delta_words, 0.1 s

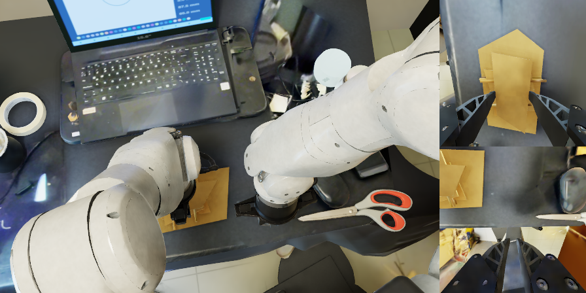R 103 863 138, 4 98 -21, 98 0 18, 15. L -81 929 208, 1 100 1, -16 -1 99, 58. Camera 965, 0 94 33, 100 0 0

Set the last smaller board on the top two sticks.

R right 0 tipaway 0 open 1 L left 1 away 2 tipaway 0 close 11
